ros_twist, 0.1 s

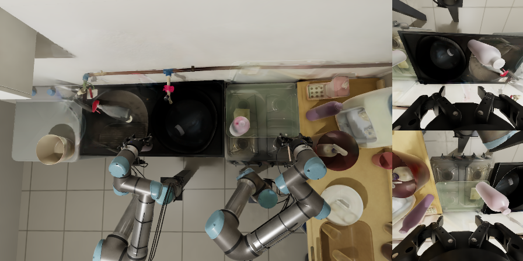R 368 -371 437, 48 0 -88, 0 100 -1, 88. L 358 392 424, 49 -1 -87, -4 100 -3, 87. Camera 299 3 1531, 8 9 -99, 1 -100 -9

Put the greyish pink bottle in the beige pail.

right_twist: {linear: {x: 0.000, y: 0.000, z: 0.000}, angular: {x: 0.00, y: 0.00, z: 0.00}}
right_gripper: {position: 0.088}
left_twist: {linear: {x: -0.111, y: 0.162, z: -0.029}, angular: {x: -0.07, y: -0.57, z: 0.10}}
left_gripper: {position: 0.087}
